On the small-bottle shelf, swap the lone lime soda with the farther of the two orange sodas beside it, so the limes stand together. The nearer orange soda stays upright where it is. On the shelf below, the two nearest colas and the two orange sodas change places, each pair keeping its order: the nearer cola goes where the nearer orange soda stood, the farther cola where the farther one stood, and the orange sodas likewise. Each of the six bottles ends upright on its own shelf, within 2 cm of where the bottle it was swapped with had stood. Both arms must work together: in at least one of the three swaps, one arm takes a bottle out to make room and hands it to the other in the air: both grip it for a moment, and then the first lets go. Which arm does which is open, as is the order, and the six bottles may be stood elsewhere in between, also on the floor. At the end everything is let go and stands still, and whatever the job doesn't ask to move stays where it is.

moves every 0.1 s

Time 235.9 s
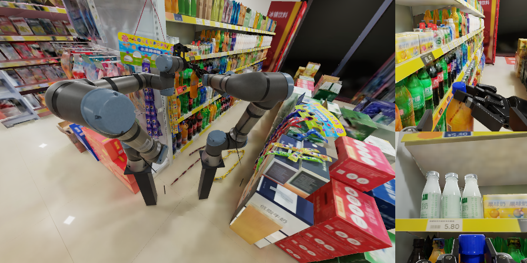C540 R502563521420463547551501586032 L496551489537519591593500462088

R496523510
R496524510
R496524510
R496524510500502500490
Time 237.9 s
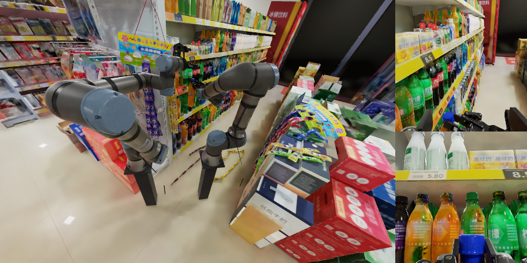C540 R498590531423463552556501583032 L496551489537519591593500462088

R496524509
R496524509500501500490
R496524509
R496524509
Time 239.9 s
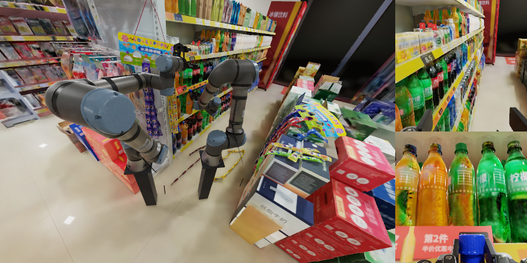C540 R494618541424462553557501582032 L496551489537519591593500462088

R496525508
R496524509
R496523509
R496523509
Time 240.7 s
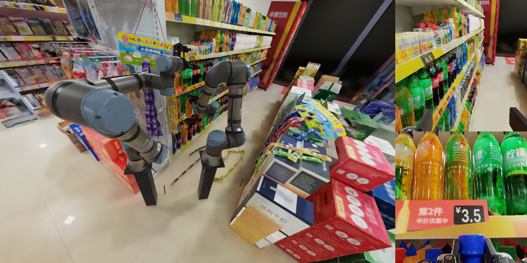C540 R492630545424462554558501582032 L496551489537519591593500462088

R488515513
R484510514
R482505515
R480503515
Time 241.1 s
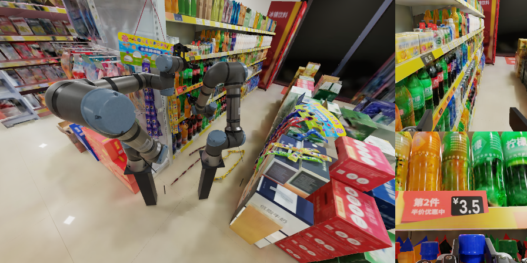C540 R489632548425462554558501581032 L496551489537519591593500462088

R480502515
R479502515
R479502515
R480501515
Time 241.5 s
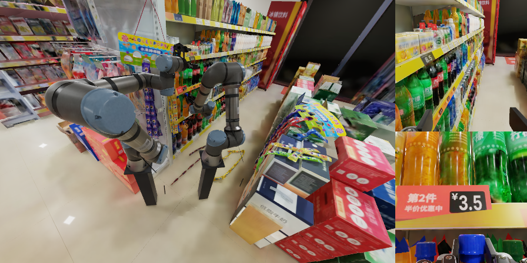C540 R484632551425462554558501581032 L496551489537519591593500462088

R484501512
R485501511
R486501510
R486501510
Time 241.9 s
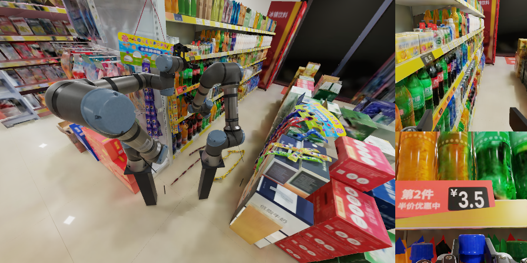C540 R480632554425462554558501581032 L496551489537519591593500462088

R486501510
R487501510
R488501510
R490501508
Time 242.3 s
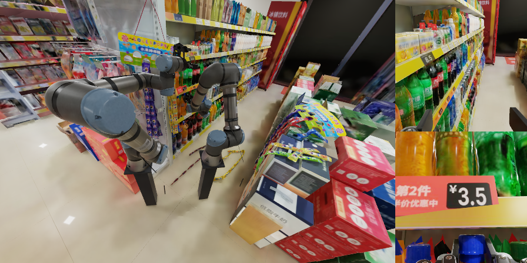C540 R477632556425462554558501581032 L496551489537519591593500462088

R491501507
R491501506
R492501506
R492501506501500501490
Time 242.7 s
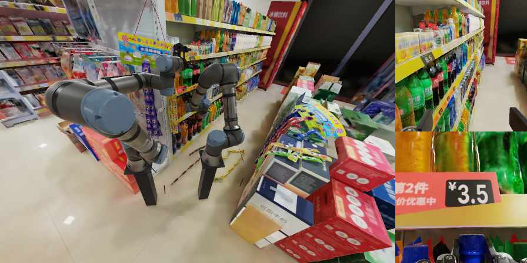C540 R475633557425462554558501581032 L496551489537519591593500462088

R493501505
R493501505
R494502504
R495503503
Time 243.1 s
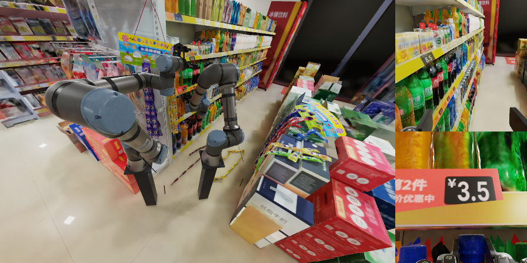C540 R474633558425461554558501581032 L496551489537519591593500462088

R496503503
R497504502
R497504502
R497504502
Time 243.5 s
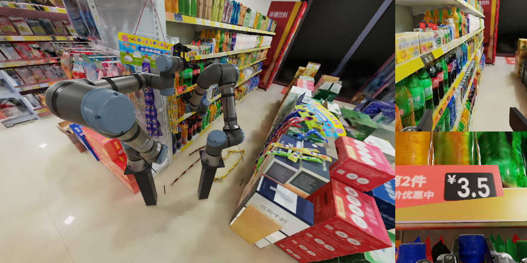C540 R473633559425461554558501581032 L496551489537519591593500462088

R497504502
R497504502
R498504502
R498504501
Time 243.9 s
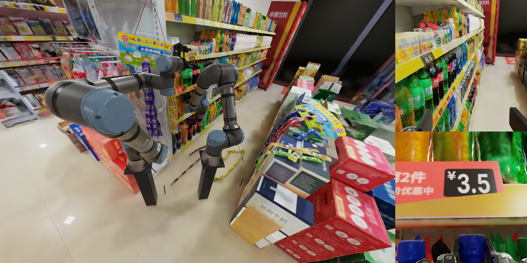C540 R473634559425461554558501581032 L496551489537519591593500462088

R499504501
R499504501
R499505501
R499504501
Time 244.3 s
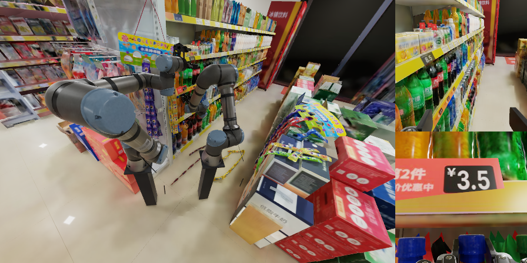C540 R473635559425461554558501581032 L496551489537519591593500462088

R499503501
R499502500
hold
hold
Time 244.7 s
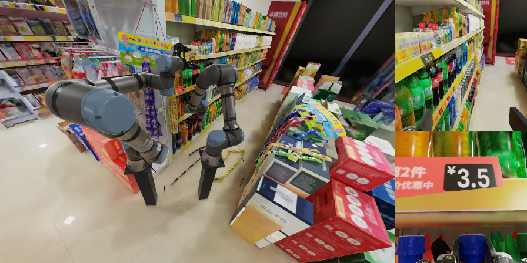C540 R473636559425461554558501581032 L496551489537519591593500462088

hold
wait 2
R500501500500500500518
R500501500500500500518
R500501500500500500518
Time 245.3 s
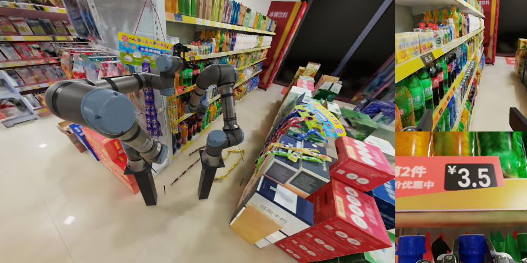C540 R472636559425461554558500581032 L496551489537519591593500462088

R501501500500500500518
R501501500500500500518
R501500500500500501505
hold
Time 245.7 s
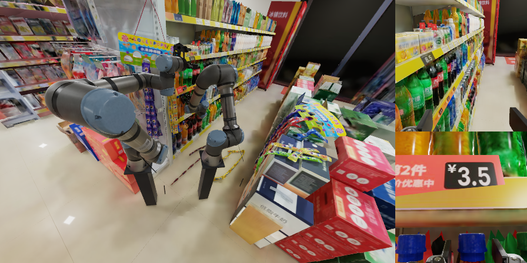C540 R472636559425461554558501581050 L496551489537519591593500462088

hold
hold
hold
hold
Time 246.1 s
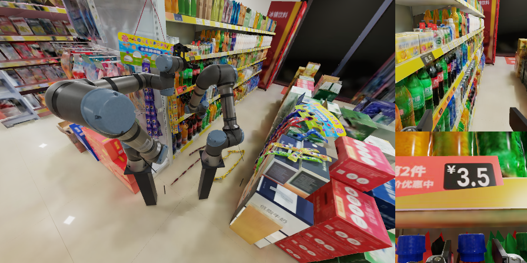C540 R473636559426460554558501581050 L496551489537519591593500462088

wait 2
R503500497
R507500495500500499500
R511499492
R515498489500500498500
R517496487
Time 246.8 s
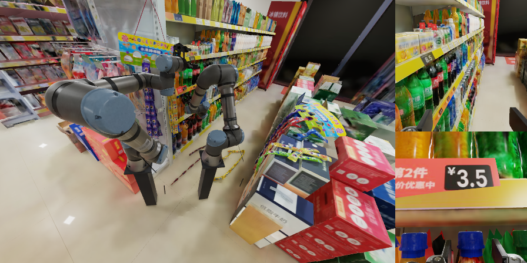C540 R475636558425461554558501581050 L496551489537519591593500462088

R518497486
R519496486500499499500
R519496486
R519495486500498499521
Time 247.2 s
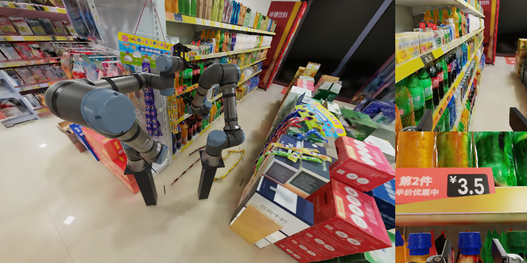C540 R480636554425462554558501582050 L496551489537519591593500462088

R519494485500497499521
R519493485500497499521
R519493485500496500521
R520493485500496500513
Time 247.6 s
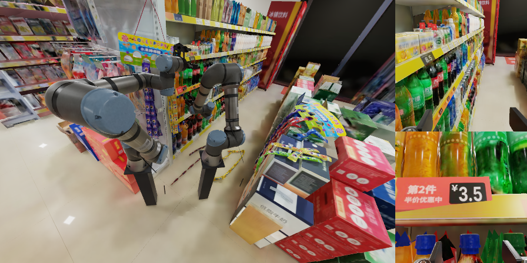C540 R484635551423463552556501583070 L496551489537519591593500462088

R520493485500496500500
R519493485500496500500
R518493486500496500500
R514494489501497500500
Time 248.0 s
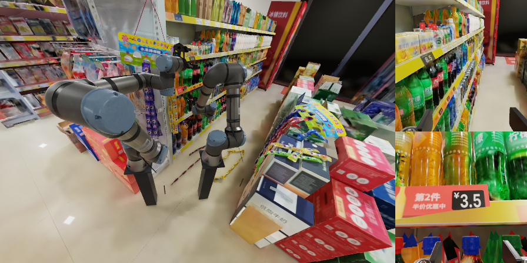C540 R489634548422463550553501585070 L496551489537519591593500462088

R513494490501497500513
R512494491501497500513
R511494491501497500513
R511495491500497500513
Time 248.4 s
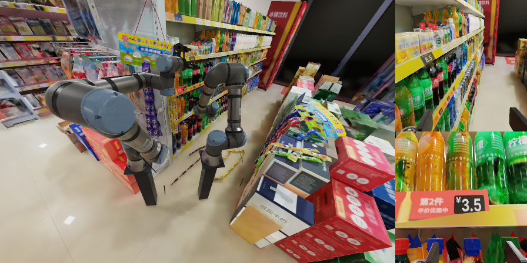C540 R492633545420463548551501586080 L496551489537519591593500462088

R511495491500498500507
R510495492
R509495493500498500500
R508496493
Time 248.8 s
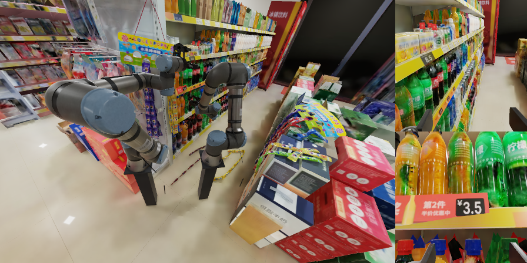C540 R494632544420463547550501587083 L496551489537519591593500462088

R507496494
R507496494
R506496495501498500500
R506496496
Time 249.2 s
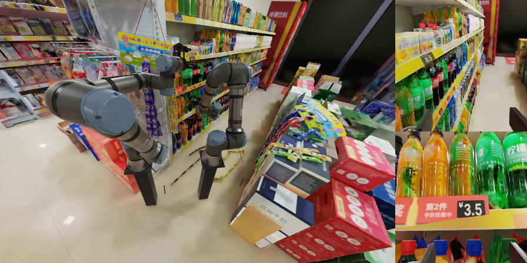C540 R496632542419463546549501587083 L496551489537519591593500462088

R505497496
R504497496
R504497497
R503497497
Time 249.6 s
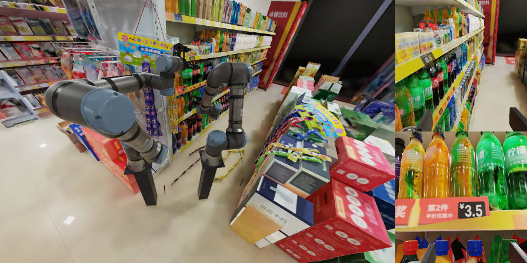C540 R497632542419463545548501588083 L496551489537519591593500462088

R503497498
R503497497
R503497497
R503497497500499500500
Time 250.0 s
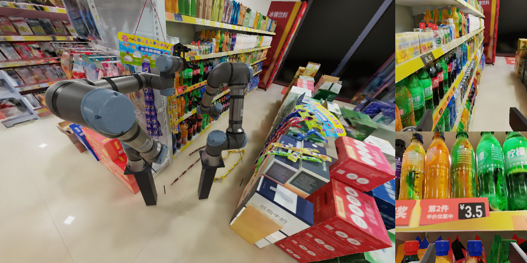C540 R498631541419463545548501588083 L496551489537519591593500462088

R503497497
R503497497
R503497497
R503497497501499500500
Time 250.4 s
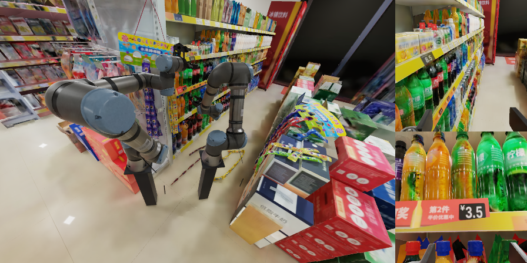C540 R499631540418463544547501588083 L496551489537519591593500462088

R503497497
R502498498
R501498499
R501498499
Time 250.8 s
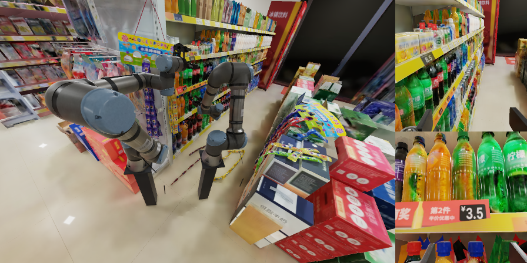C540 R499631540418463544547501588083 L496551489537519591593500462088

hold
hold
hold
hold
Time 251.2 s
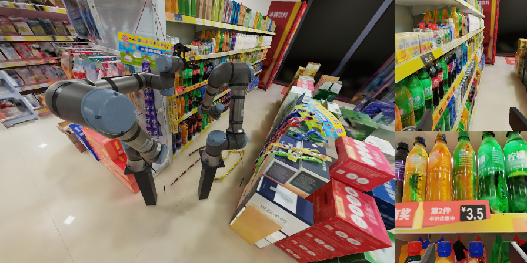C540 R499631540418463544547501588083 L496551489537519591593500462088

hold
hold
hold
hold
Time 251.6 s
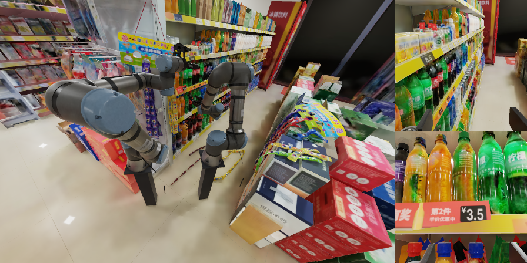C540 R499630540418462543547500588083 L496551489537519591593500462088

hold
hold
hold
hold
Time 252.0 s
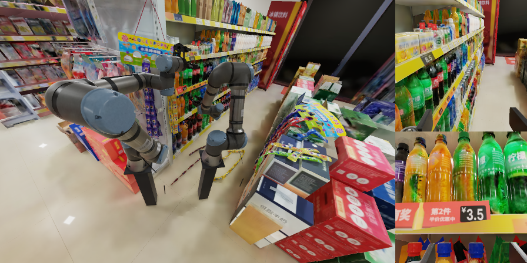C540 R499630540418462543547500588083 L496551489537519591593500462088

done
